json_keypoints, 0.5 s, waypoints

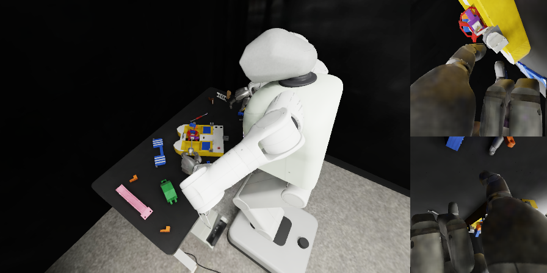R 354 -365 74, 9 21 -97, -97 -19 -13, 56, tips -53 -64 200, -51 -132 201, -24 -79 96, -4 -83 91, 16 -88 80. L 396 156 78, 44 -75 -49, 80 58 -16, 25, tips -44 77 196, -43 110 196, -25 76 100, -5 79 94, 14 83 85. Camera -22 656 935, 36 -57 -74, -84 -54 0
{"right": {"points": [343.1, -389.6, 190.9, 390.5, -357.7, 78.8, 316.9, -372.1, 69.2], "thumb": [-53.3, -64.0, 200.0], "index": [-50.9, -132.2, 200.7], "middle": [-23.9, -78.6, 96.1], "ring": [-4.3, -82.7, 90.5], "little": [16.4, -88.1, 79.7]}, "left": {"points": [343.5, 245.9, 136.5, 414.6, 168.8, 73.9, 378.2, 142.6, 81.4], "thumb": [-43.8, 76.8, 196.4], "index": [-42.8, 109.6, 195.7], "middle": [-24.9, 76.5, 99.5], "ring": [-4.7, 78.7, 94.2], "little": [14.1, 82.5, 84.6]}}

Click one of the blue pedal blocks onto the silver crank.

{"right": {"points": [310.3, -412.1, 176.1, 358.9, -391.4, 61.3, 286.1, -420.2, 52.4], "thumb": [-53.0, -64.6, 199.9], "index": [-50.8, -132.1, 200.7], "ring": [-4.3, -82.5, 90.7], "little": [16.3, -88.2, 79.6]}, "left": {"points": [343.6, 245.9, 136.5, 415.7, 169.6, 73.8, 377.3, 141.9, 81.7], "thumb": [-43.8, 76.9, 196.4], "index": [-42.7, 109.2, 195.5]}}
